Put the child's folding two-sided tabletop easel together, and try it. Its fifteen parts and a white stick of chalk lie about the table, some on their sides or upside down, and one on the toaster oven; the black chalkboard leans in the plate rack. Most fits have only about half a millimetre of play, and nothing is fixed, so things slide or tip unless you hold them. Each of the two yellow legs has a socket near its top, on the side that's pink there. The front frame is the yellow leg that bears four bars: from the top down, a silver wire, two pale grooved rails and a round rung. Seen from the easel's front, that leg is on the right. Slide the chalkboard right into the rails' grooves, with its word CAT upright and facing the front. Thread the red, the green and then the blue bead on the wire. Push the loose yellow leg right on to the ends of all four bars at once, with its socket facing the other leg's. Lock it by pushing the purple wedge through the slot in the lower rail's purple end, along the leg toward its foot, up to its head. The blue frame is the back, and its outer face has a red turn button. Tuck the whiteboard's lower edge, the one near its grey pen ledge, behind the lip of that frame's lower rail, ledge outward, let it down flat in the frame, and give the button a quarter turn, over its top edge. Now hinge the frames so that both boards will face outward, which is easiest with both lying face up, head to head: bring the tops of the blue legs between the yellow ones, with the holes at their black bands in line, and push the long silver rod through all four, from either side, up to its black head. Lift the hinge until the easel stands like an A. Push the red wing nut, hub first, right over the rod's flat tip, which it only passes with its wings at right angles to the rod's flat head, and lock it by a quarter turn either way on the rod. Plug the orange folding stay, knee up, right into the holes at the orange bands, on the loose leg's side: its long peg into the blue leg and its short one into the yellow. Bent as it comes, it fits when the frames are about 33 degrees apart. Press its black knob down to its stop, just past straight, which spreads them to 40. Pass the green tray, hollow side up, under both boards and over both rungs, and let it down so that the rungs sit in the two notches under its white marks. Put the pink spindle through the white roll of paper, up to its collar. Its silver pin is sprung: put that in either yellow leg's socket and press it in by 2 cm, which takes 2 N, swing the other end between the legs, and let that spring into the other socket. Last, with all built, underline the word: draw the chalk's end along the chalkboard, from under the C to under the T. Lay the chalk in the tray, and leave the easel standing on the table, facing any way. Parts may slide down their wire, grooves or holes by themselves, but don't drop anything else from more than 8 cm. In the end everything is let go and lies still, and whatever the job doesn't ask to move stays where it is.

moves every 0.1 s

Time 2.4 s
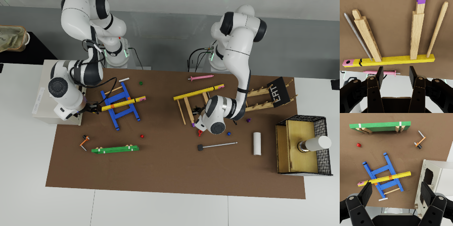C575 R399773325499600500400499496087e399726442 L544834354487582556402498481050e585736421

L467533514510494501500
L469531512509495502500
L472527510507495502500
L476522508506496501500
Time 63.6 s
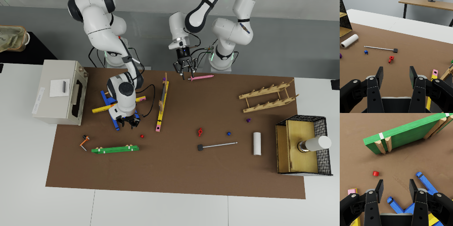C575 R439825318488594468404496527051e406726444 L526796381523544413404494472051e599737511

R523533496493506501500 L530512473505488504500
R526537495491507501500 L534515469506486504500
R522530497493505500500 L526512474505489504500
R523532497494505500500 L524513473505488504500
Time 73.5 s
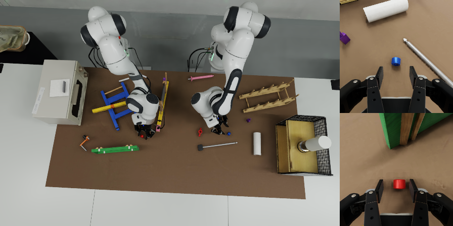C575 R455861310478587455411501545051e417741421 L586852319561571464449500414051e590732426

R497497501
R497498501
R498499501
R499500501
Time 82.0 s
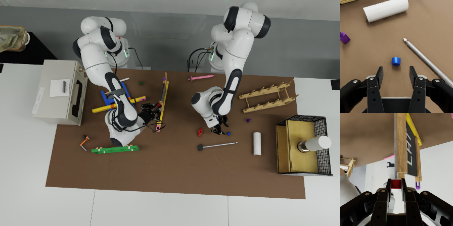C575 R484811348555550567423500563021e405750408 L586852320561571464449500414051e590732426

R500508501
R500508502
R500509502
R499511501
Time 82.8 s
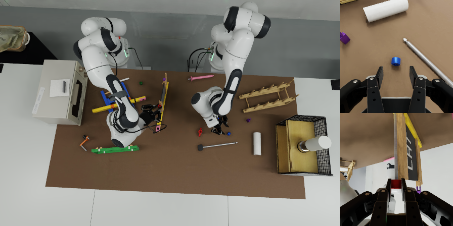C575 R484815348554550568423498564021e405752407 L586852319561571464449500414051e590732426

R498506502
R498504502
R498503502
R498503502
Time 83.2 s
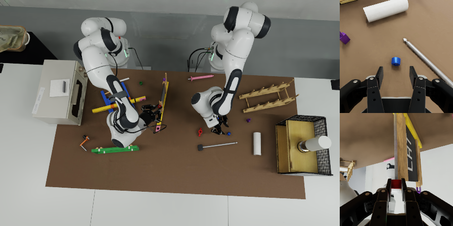C575 R484816348555550568423499563021e405752407 L586852319561571464449500414051e590732426

R498503502
R498502502
R498500502
R499498502
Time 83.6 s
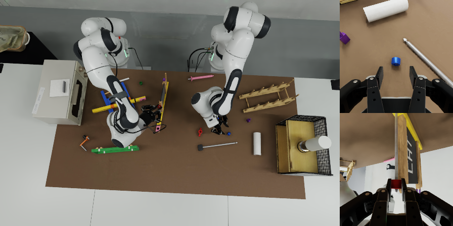C575 R484817348555550567422500563021e405752407 L586852319561571464449500414051e590732426

R499497502
R499497502
R499497502
R499498502
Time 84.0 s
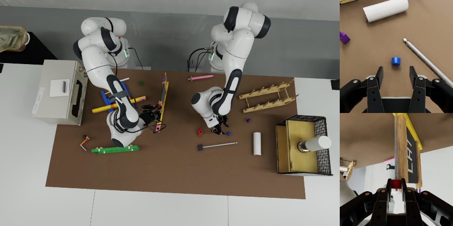C575 R484816348555550567422500563021e405752408 L586852319561571464449500414051e590732426

hold
hold
hold
hold
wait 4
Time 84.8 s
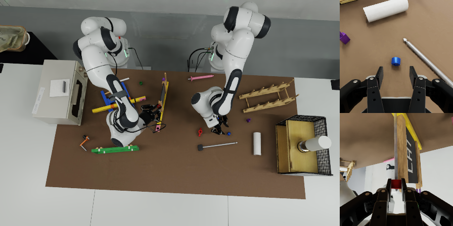C575 R484816348555550567423500563021e405751408 L586852319561571464449500414051e590732426

R501499500501500500514
R501499500501500500510
R501499500501500500510
hold
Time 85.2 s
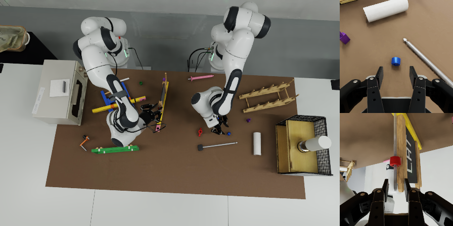C575 R484816349555550567422500563031e405751408 L586852319561571464449500414051e590732426

hold
hold
hold
hold
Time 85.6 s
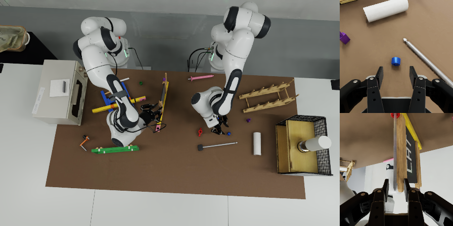C575 R484816349555550567422500563031e405751408 L586852319561571464449500414051e590732426

hold
hold
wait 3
R497489494
R493479489
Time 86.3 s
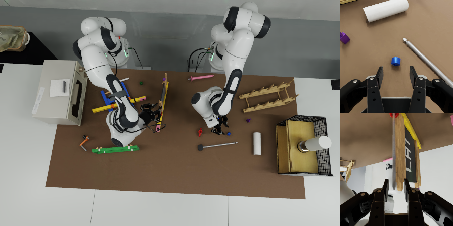C575 R483816349554550568422499563031e405751408 L586852319561571464449500414051e590732426

R489470483
R488466480
R481470476497498500520
R475476472494495501520
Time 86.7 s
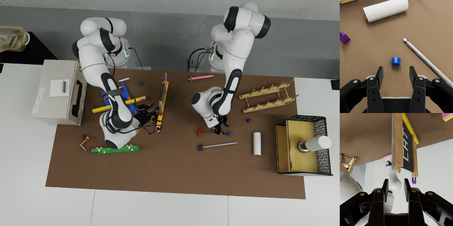C575 R479806345554550567422500563032e403752407 L586852319561571464449500414051e590732426

R477486474493494502519
R473493489490491504506
R470497505487488506500
R474499512487489505500
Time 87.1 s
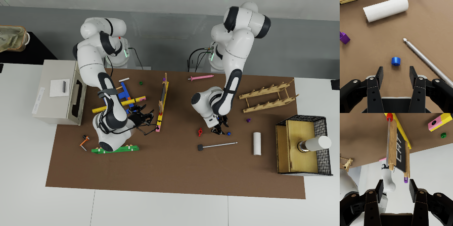C575 R470801341548557567418502557051e403754405 L586852319561571464449500414051e590732426

R477498525487489504500
R479498538488489504500
R478501548487489504500
R482503539489492504500
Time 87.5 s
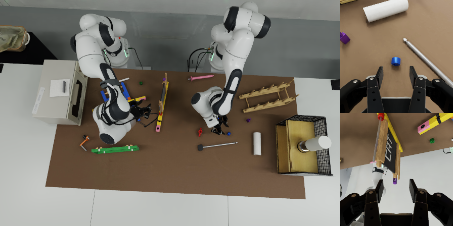C575 R466799349539564566412504548051e403746413 L586852319561571464449500414051e590732426

R482507542488493504500
R481511544488493503500
R479514549487492503500
R481513540489494503500
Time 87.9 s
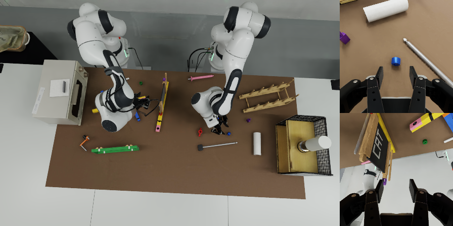C575 R463799360533570564409505542051e403735425 L586852319561571464449500414051e590732426

R480517540488493503500
R479521541487492503500
R477526544486491503500
R480522535489493502500
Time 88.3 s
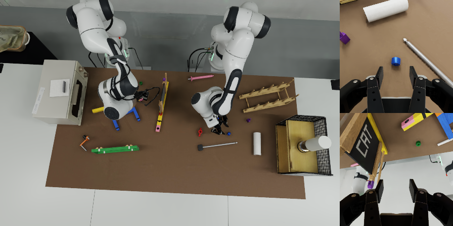C575 R460803371527575560407505535051e404728438 L586852319561571464449500414051e590732426

R479526533488493502500
R477532531487492503500
R475538532486490503500
R479530526488492502500
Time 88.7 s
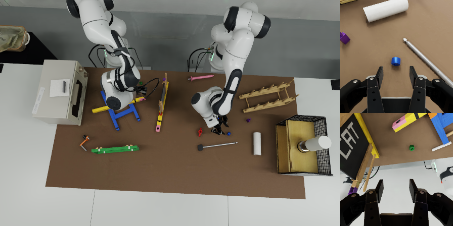C575 R455810379522580556405505530051e405724448 L586852319561571464449500414051e590732426

R481533523488492502500
R480537520488491502500
R479543521487490503500
R482535517489491502500
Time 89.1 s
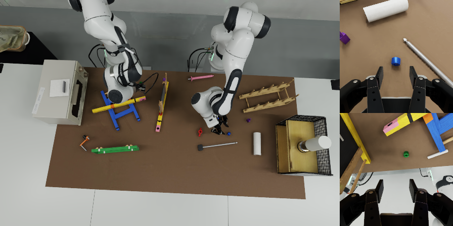C575 R451820385518584551403505524051e406723456 L586852319561571464449500414051e590732426

R484536517488490503500
R485538517487489503500
R485543519486488503500
R487533516489490503500
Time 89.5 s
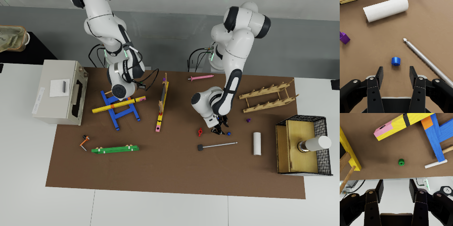C575 R449831389512588546402505518051e407722461 L586852319561571464449500414051e590732426

R489532517488489503500
R491530516487488503500
R493531516487488503500
R493528516487488503500
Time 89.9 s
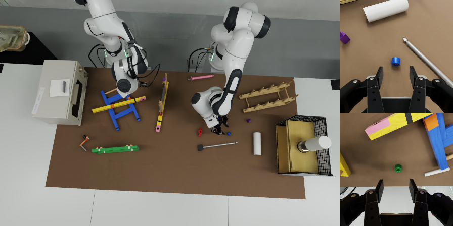C575 R449840394507592539401503511051e408722466 L586852319561571464449500414051e590732426

R493521512489490503500
R493516510490491502500
R494512507491491502500
R495511506491492501500
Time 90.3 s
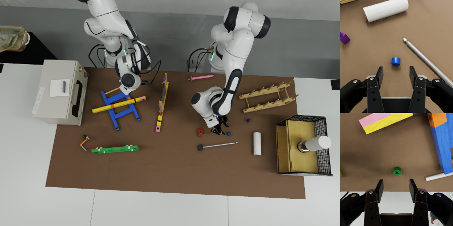C575 R449845397504594534400501507051e408721469 L586852319561571464449500414051e590732426

R496510505492492501500
R496509505492492501500
R497508505493492501500
R497508505493492501500
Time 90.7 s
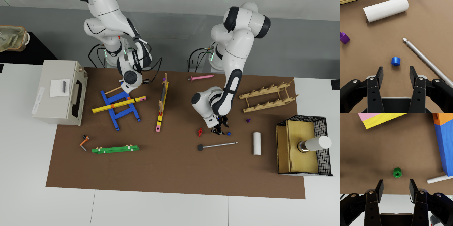C575 R450848399502595531400501504051e409721471 L586852319561571464449500414051e590732426

R497507503493492501500
R496505501494493501500
R495502500495494501500
R494501499495495501500
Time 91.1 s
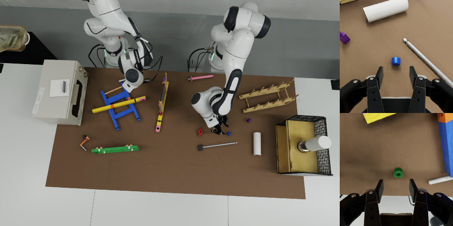C575 R450849400501595530400500502051e409721472 L586852319561571464449500414051e590732426

R494501498495495500500
R494501498495495500500
R495500499496495500500
R496499500498497500500
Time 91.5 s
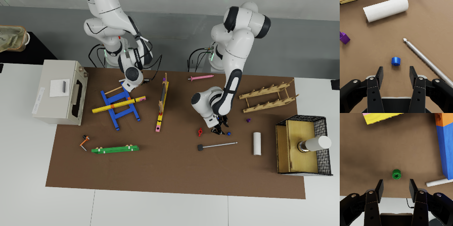C575 R449850400499596527400500498051e409722474 L586852319561571464449500414051e590732426

R498499500
hold
hold
hold
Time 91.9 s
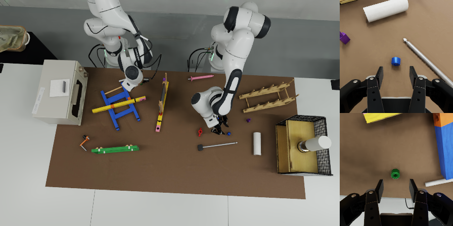C575 R449849400499597526400500497051e409722476 L586852319561571464449500414051e590732426

hold
hold
R501511502
R501518504
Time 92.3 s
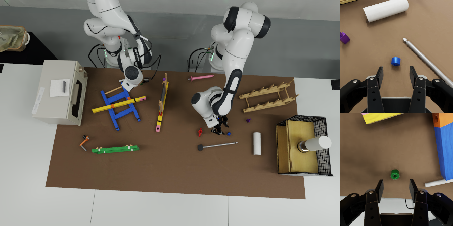C575 R448850400499597525400500497051e409722475 L586852319561571464449500414051e590732426

R501523506
R501523506
R502520505
R503516503
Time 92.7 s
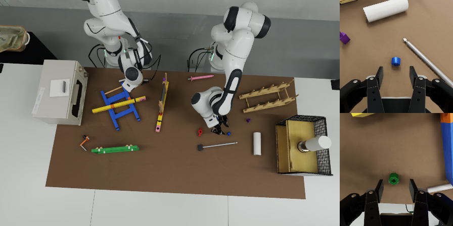C575 R448855401499597526400500497051e409721472 L586852319561571464449500414051e590732426

R503513503
R503512503
R503512503
R503512503
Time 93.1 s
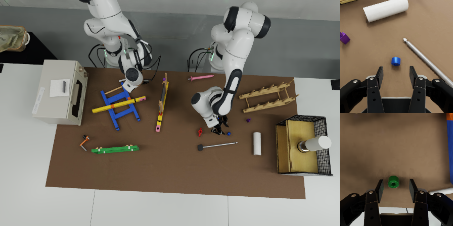C575 R448859402500597526400500497051e409721470 L586852319561571464449500414051e590732426

R503510502
R504507501
R504504501
R503502500
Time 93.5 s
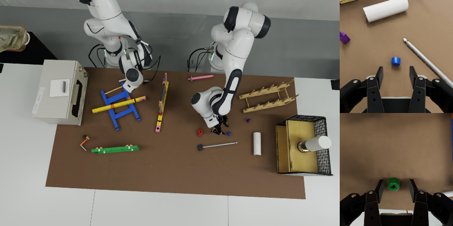C575 R448861403500597526400501497051e409722469 L586852319561571464449500414051e590732426

R503502500
R503502500
R503501500
R502501500500501501460
R501500499500501501460
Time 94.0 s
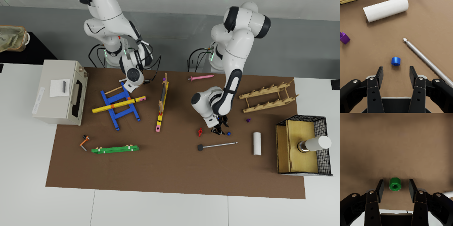C575 R449861403499597526400500496042e409722468 L586852319561571464449500414051e590732426

R500500498500501501460
R499500498500501500466
R499499498500501500479
R500499498500501500479
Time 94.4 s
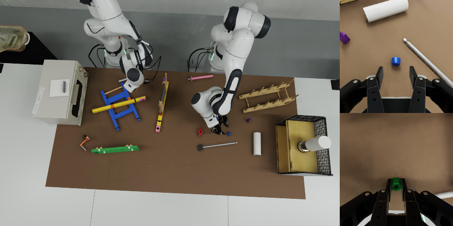C575 R448861403499597526400500497021e409722468 L586852319561571464449500414051e590732426

R500499499500501500479
hold
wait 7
R500487500
R500475501
